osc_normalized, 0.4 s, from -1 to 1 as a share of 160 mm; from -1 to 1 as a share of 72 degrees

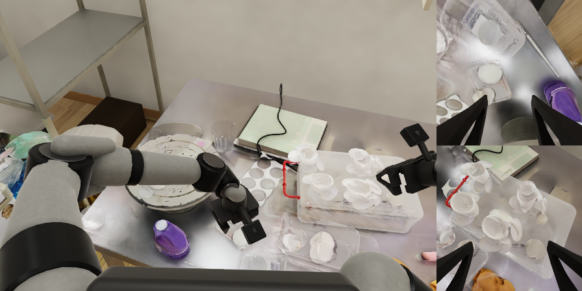R 487 -401 254, 64 29 -71, 42 -91 1, 90. L 395 -7 145, -1 0 -100, -50 87 1, 54. Camera -92 -7 906, 71 5 -70, 4 -100 -3

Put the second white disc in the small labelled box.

[0.000, 0.000, 0.000, 0.000, 0.000, 0.000, -0.99, 0.038, 0.198, 0.216, 0.011, -0.016, 0.143, -0.19]
